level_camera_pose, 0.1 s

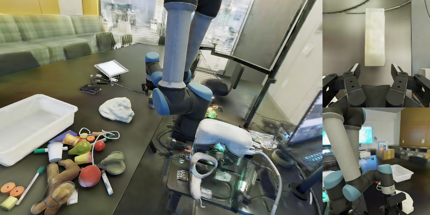R 11 491 932, 9 95 31, 96 -1 -26, 58. Camera 592, 8 53 85, 99 -15 0
R503623483509595531596499474058

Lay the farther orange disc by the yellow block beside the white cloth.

R499610475509594532596500474046
